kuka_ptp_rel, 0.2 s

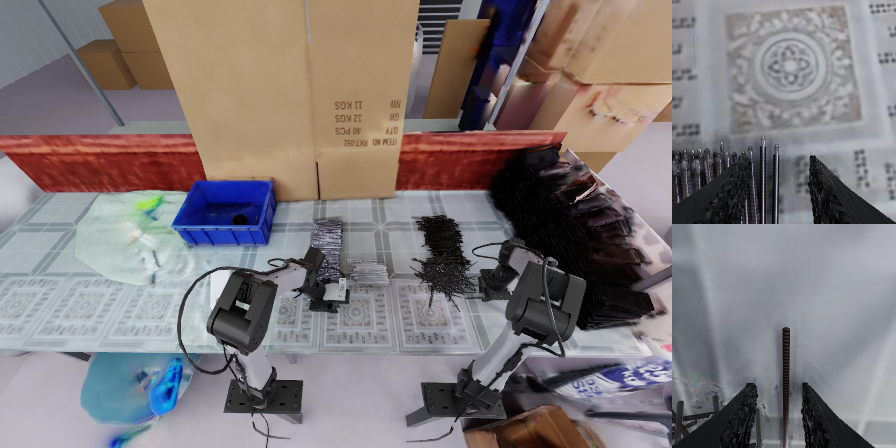R joints -27 109 71 -51 0 62, 301 -429 15, 2 -1 -100, -100 -1 -2, 31. L joints -21 100 53 -34 31 72, 258 81 19, -7 -53 -85, -99 11 1, 39. Camera -113 57 877, 65 2 -76, 2 -100 -2

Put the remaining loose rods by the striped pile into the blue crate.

R: PTP_REL {A1 -0.14, A2 -0.07, A3 -0.04, A4 0.13, A5 -0.20, A6 -0.14}
R: GRIP(31.7)
L: PTP_REL {A1 0.00, A2 0.13, A3 0.05, A4 -0.06, A5 0.22, A6 0.08}
L: GRIP(39.7)
